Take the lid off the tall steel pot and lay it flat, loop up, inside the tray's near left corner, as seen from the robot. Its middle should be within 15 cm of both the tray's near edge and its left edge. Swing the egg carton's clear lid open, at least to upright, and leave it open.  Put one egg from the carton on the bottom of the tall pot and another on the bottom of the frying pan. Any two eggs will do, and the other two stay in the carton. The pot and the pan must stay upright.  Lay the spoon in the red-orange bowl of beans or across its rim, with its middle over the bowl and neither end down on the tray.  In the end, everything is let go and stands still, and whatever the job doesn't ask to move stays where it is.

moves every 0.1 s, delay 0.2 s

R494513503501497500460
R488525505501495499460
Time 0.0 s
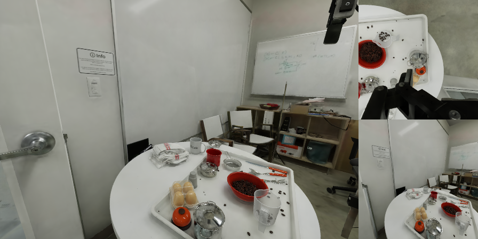C515 R571480323483598487439479423089e694410288

R482538508502492499460
R478545509503490498460
R476546510503490498468
R476545510504489498478
R476544510504489498487
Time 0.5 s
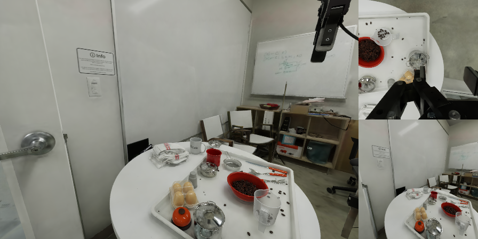C515 R567491325486598487444481419047e688408292

R476544510504489499500
R481532507503491499500
R481532508503491499500
R479533509504490499500
R476536510504489499500
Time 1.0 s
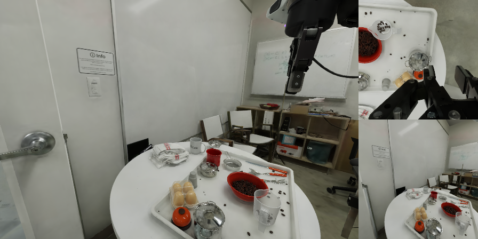C515 R561506327489599488452484414034e677407298

R479528507503491499500
R477531508502491499500
R475532509503491499500
R473536510503490499500
R471540510503489499500
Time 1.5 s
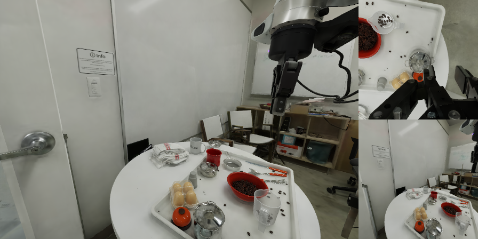C515 R556518330492599490460487409034e667408303

R470543510503489499500
R469544511503489499500
R475532509503491500500
R474532509502491500500
R474532509503490499500
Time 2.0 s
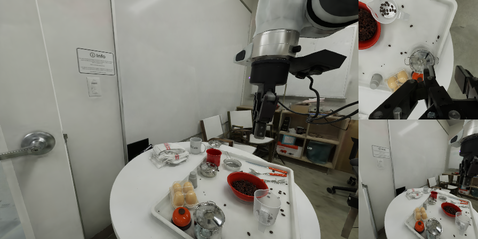C515 R548535333495600492470491405034e652412311

R472536510503489499500
R476529508503492500500
R474533509502492500500
R474535511503491499500
R472538512503490499500
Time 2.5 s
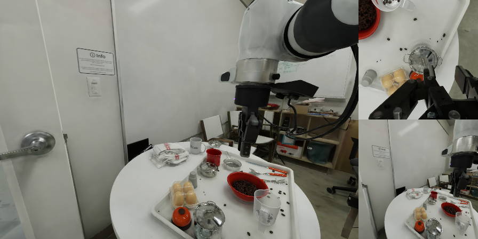C515 R542547335497600494479493403034e641418317

R470542513504489499500
R469545514504489499500
R469546515504489499500
R474534512503491500500
R475535512503492500500
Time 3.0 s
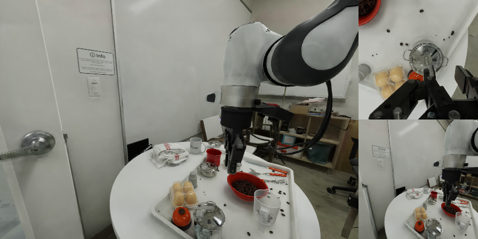C515 R536560337499600496488496401034e631426321

R477534512503492500500
R478534512504492500500
R481527510503493500500
R484525508503495500500
R487521508503496501500
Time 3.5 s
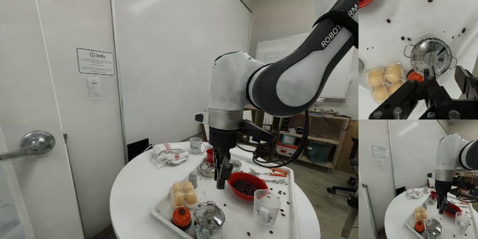C515 R530573339501600497496498400034e622435325

R489518507503497501500
R490516507503497501500
R491513507502497501500
R491510507502498501500
R492509507502498501500
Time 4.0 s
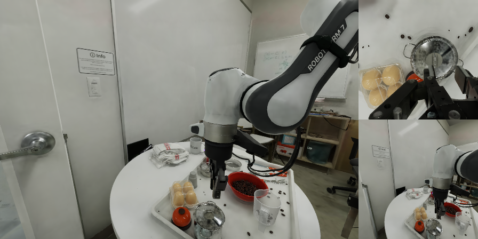C515 R528582340501600498499498400034e617441326

R493509506503498501500
R493510506503498501500
R493509505503498501500
R493506505502498501500
R493503506502498501500
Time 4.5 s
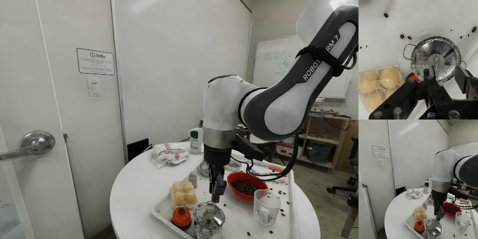C515 R528585340501600498499498400034e616444327

R493500506503498501500
R493499506503498501500
R494499506503498501500
R495500505
R497500503
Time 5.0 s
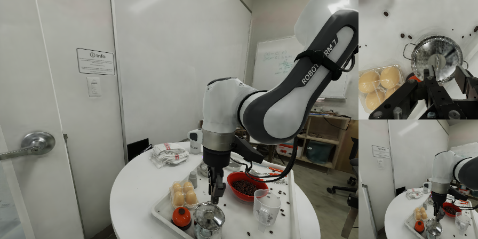C515 R527586341500600499500499400034e615445327

R498501501
hold
hold
hold
hold
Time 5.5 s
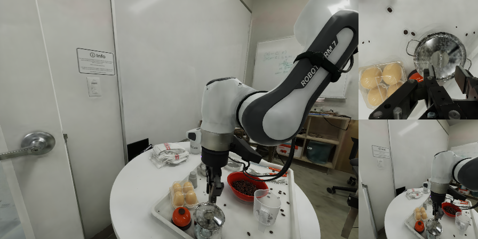C515 R526586342500600500501500400034e614446326

hold
R498511498499503500500
R496523497499505500500
R496532497499505500500
R497536497500505500500
R497531497500504500500
R497524498500503500500
R496514499
R496507500
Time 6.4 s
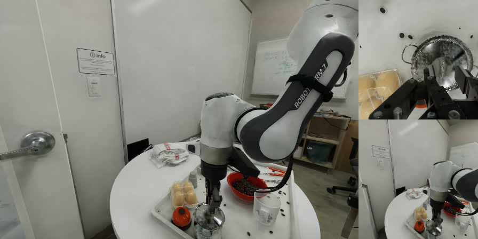C515 R526597341500600500499500400034e611452327

R497503500
R498501500
hold
R499501499
hold
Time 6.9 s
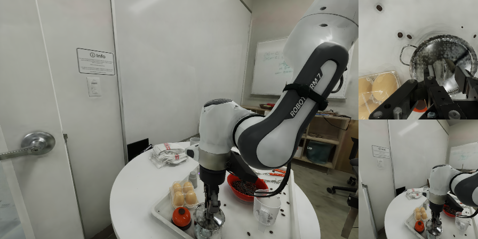C515 R526599341500600500498500400034e609454327

hold
R500501500500502500466
R500501500500501500466
R500500501500500500469
R500500500500500500479
R500500500500500500488
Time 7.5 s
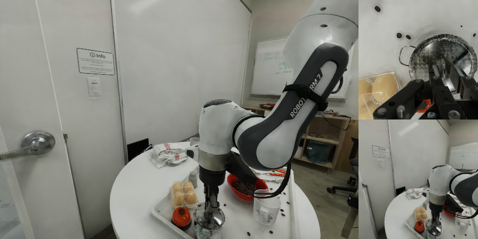C515 R525600341500600500496500400017e609455327

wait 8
R502492499
R503485499
R515479492
R527474486
R541477479
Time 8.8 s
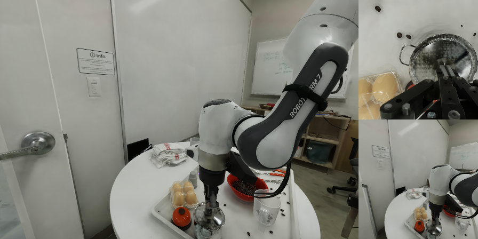C515 R525599341500600500496500400002e609454326

R551481474
R555485473
R557488473
R558488475
R558488476
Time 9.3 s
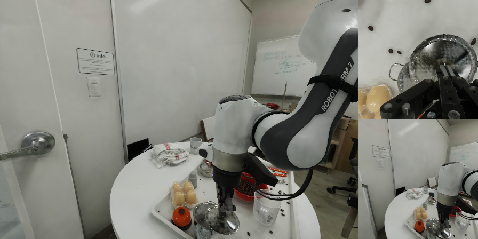C515 R537597333500600500496500400002e613446324

R545487483
R543493483
R539497485
R536500486
R529505489
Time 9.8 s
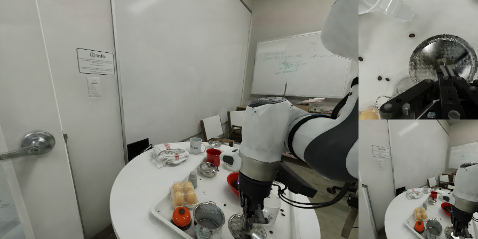C515 R550597327500600500496500400002e616440321

R522507492
R516509495
R512510497
R510511497
R509510497
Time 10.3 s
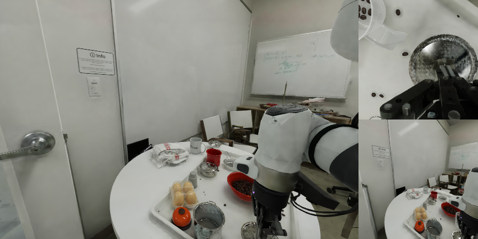C515 R558601323500600500496500400002e616440319

R508509497
R507508497
R506508498
R505507498
R504505499
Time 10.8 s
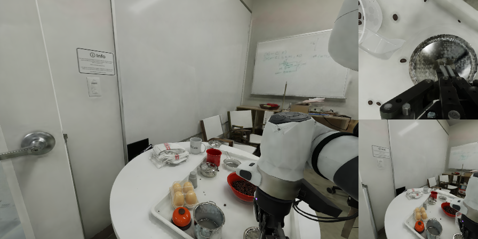C515 R560605323500600500496500400002e614443319

R503502499
R502500499
hold
hold
hold
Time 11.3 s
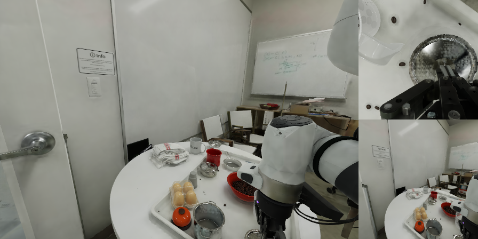C515 R560606323500600500496500400002e613444319

hold
hold
hold
R502499500
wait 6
R498502500
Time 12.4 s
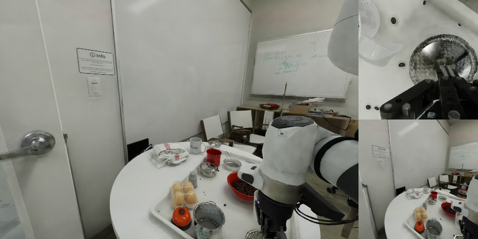C515 R561607322500600500496500400002e612445318

R496506501
R496515501
R496524501
R495528501
R494529500
R493524500
R493519501
R493513501
R493510501
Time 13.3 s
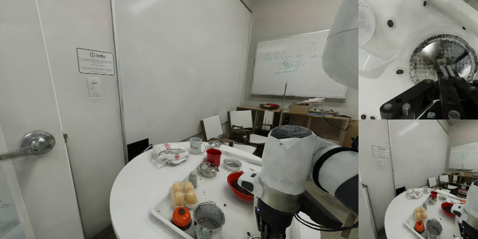C515 R561613322500600500496500400002e610448319

R493508501
R493508501
R494508501
R494508501
R495508501500500500522
R495508501500500500522
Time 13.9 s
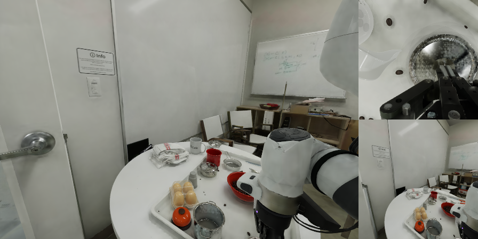C515 R561614323500600500496500400002e609450319

R496507500500500500519
R497506500500500500510
R498503500
hold
hold
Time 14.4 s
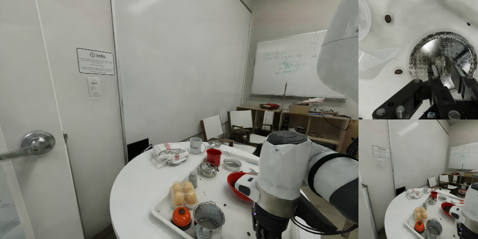C515 R560616323500600500497500400024e608452319

hold
R501498500
R501498500
R501498500
R501498500
R501486500
R501474500
R498453505
R498436510
R495427520
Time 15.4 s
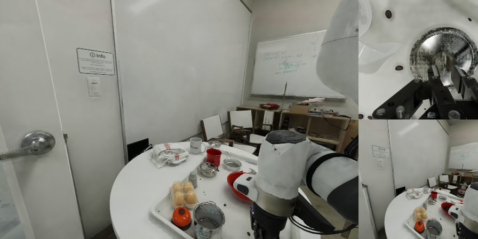C515 R558614323499600500496500400024e609450319

R493425529499499499500
R490443536498496502476
R490462539497494505476
R489479539497493506480
R494492526497494504489
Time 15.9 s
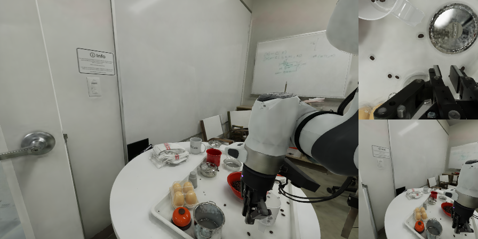C515 R550592333495600502496502400015e619437322

R487496526497494507500
R479499527497493509500
R473501533497492511500
R476503529497493509500
R475505532497493510500
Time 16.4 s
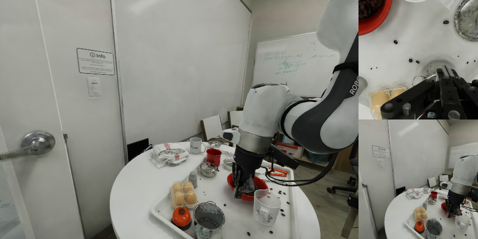C515 R546588345487599501501501400000e624436330

R472505533497492511500
R469504537497492513500
R473504531498493511500
R474504532498493511500
R474504529498493510500
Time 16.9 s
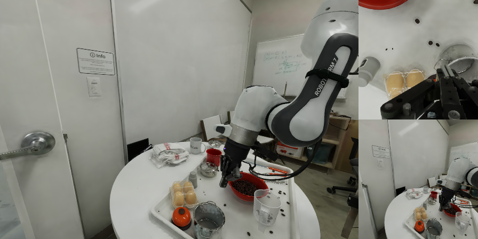C515 R538588358476597498508500400000e626441341

R474502527498493510500
R476501525498494509500
R479501523499495509500
R481501518499495508500
R484501515499496507500
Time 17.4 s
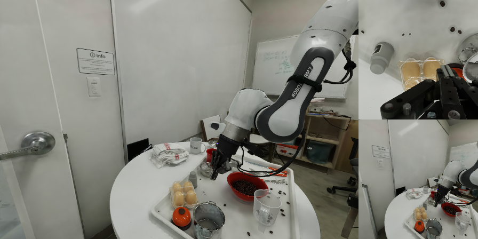C515 R532589369466594495513500401000e629448352

R485500512499496506500
R486499512499496505500
R487499512500496505500
R488499512500496505500
R490499511499496505500
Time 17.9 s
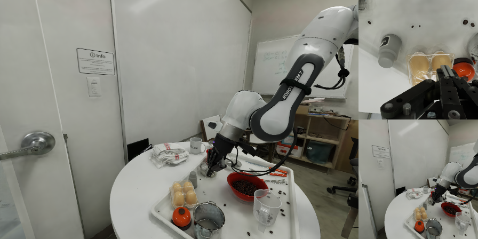C515 R528589372462592494516500401000e630453356

R492498508499497504500
R493498507499497503500
R495498505500498503500
R495498504500498502500
R495498503500498502500
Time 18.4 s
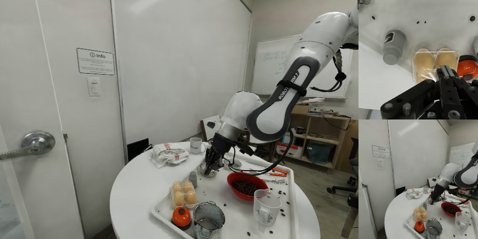C515 R527589374460592493516500401000e631455358

R495498503500498502500
R496498503500498502500
R498499503
R499500502
hold
hold
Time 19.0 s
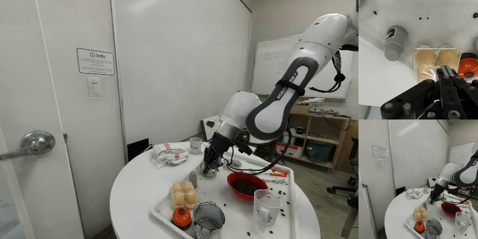C515 R526589375459591493518500402000e631455359

hold
hold
hold
hold
hold
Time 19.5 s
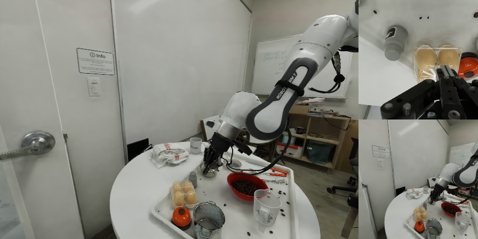C515 R525589375458591492519500402000e631457360

R500511499
R499523499
R498535498
R496544499
R494544500
R493540501
R492533503
R491526504
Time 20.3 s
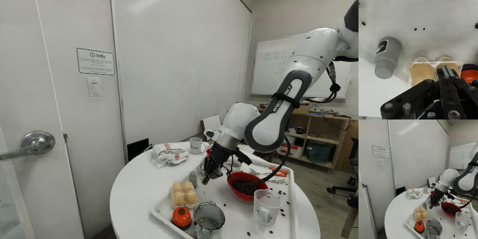C515 R526600373459591491518498402000e629463361

R490518505
R490513505
R490507504
R491503503
R492497503
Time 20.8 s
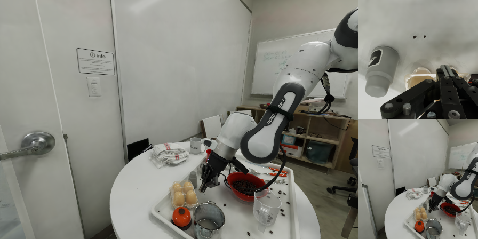C515 R523608373459591491518498402000e626471361

R494493502
R495489502
R496486501
R496482501
R496479500
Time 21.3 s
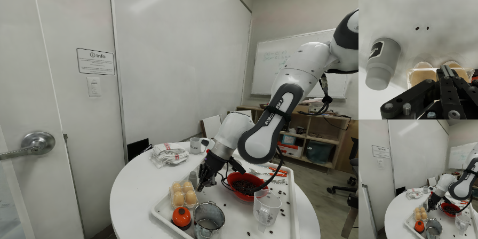C515 R520607373457590492519500402000e625472360

R496478498
R496478497500501497500
R497479496499501497500
R497480495499502496500
R496480495499502496500
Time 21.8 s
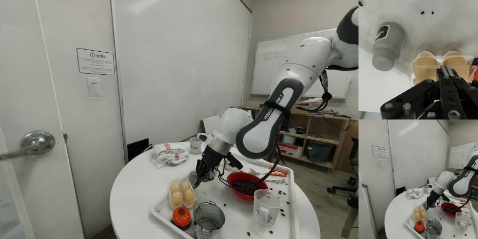C515 R517602374456589493520502402000e625469359

R495481495499502496500
R493481495499502497500
R492482495499502497500
R494485496499503497500
R495487497498503496500
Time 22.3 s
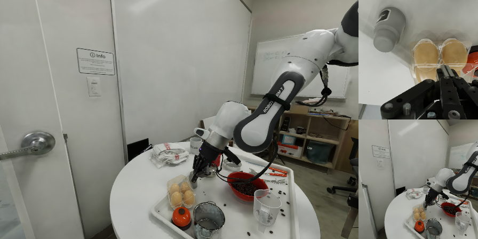C515 R513595373456589492520502402000e624466358

R498491497498503496500
R500493498498502496500
R502495498499502497500
R503496498499503497500
R503496498499503497500
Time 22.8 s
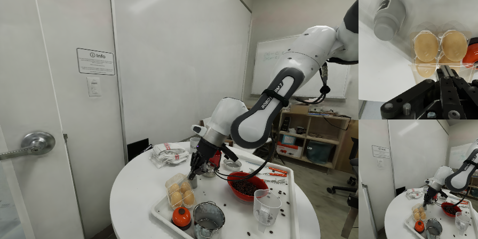C515 R511593372457590492520501402000e624465357

R503496498499503497500
R503496498499502497500
R503497499
R503498500
R504500501
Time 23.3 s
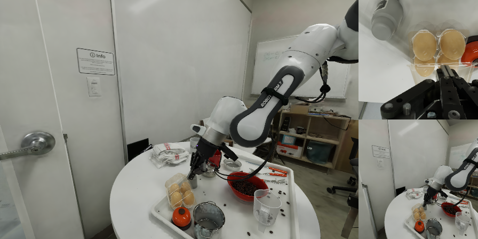C515 R511592371458590492518500402000e623464356

R504501501
R503502500
R502501499
hold
hold
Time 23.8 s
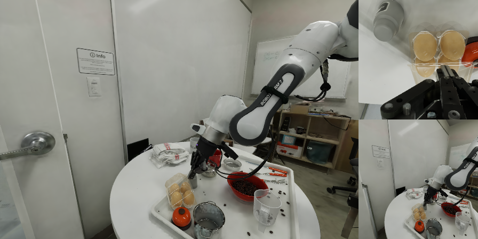C515 R512592372459591492518500402000e623463355

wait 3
R505498501
R510497502500498501500
R517506504
R523514506
R520523505
R515529504501498503500
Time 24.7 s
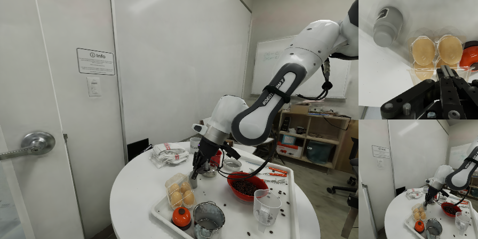C515 R516593372461592492518499402000e624463356

R503528502501498503500
R492526500501497503500
R481514499502497504500
R471504500502497504500
R464493500502498504500
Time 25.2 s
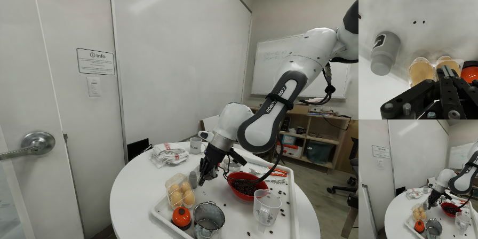C515 R521601372462592491518497402000e625465358

R461485499502498503500
R461482498
R461480497
R460481497
R459482497
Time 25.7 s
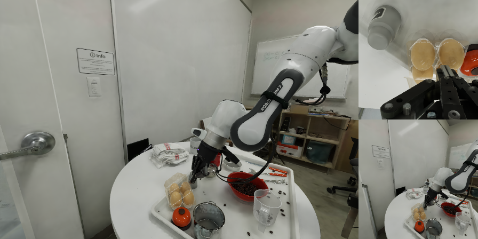C515 R512596371459591492520500402000e622465355

R458488496
R458492496
R457500497
R456507498
R462514501
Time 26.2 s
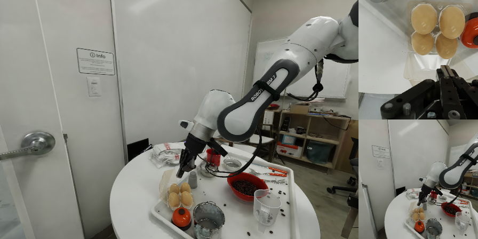C515 R499587368460591492521500402000e618466350

R467518503
R475518505
R481517507
R486514508
R489513508
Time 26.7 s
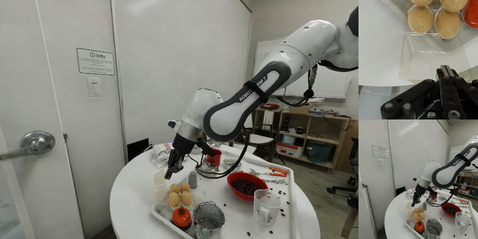C515 R489587365459591491521500402000e613472347

R503510510501501497500
R516508512501501494500
R529506514503499490540
R538502516504497487540
R538498515505491486540
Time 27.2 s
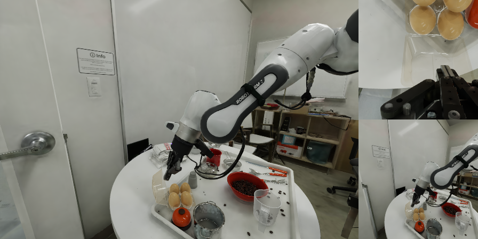C515 R490589366462592491521500402002e612473346

R534497515507485486540
R528497514507479486539
R524500515508476487530
R520502517508475488521
R517503519508475488513
